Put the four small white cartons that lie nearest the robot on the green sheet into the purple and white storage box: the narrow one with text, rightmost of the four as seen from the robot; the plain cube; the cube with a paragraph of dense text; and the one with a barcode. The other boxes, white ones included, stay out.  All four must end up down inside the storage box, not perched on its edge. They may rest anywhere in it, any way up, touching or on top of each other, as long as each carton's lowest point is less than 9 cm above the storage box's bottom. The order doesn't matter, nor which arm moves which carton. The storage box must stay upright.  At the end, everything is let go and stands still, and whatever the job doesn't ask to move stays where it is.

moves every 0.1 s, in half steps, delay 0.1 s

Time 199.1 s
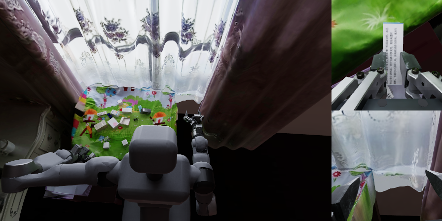C560 R555808427495525597600498506089e559803264 L366851348520594528582499443017e353700285

L440502466500470502490
L442504465498476502490
L444508465498476500490
L438512464500472500490
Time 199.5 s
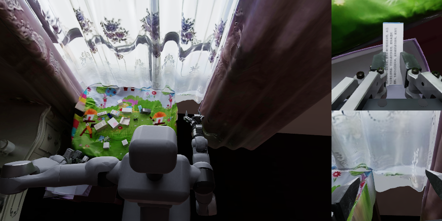C560 R555808427495525597600498506089e559803264 L356851342515594531591499459017e353697284

L444510465500476502490e501494510
L447516469500480502490e498502516
L445526469498478502490
L444538467498480502490
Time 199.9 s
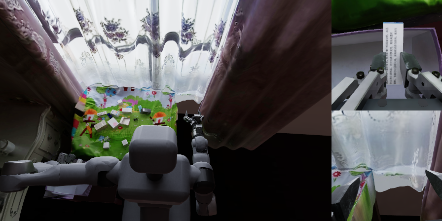C560 R555808427495525597600498506089e559803264 L344855336508594534598499478017e353698286

L448542467498486500490
L455550470498492500490
L457556473500494502490
L466564478
